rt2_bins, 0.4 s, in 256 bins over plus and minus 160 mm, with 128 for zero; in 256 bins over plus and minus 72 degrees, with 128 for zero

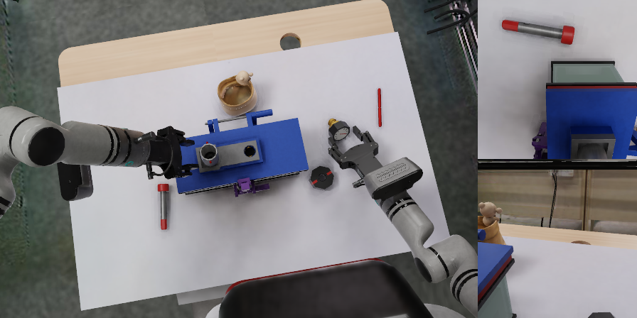R 329 -230 33, 83 21 -52, 25 -97 0, 55. L 321 99 185, 2 -50 -87, 100 2 1, 40. Camera 155 35 984, 18 -3 -98, -17 -98 0

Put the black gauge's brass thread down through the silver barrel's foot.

0 134 130 124 128 128 128 36 128 128 128 128 128 128 101
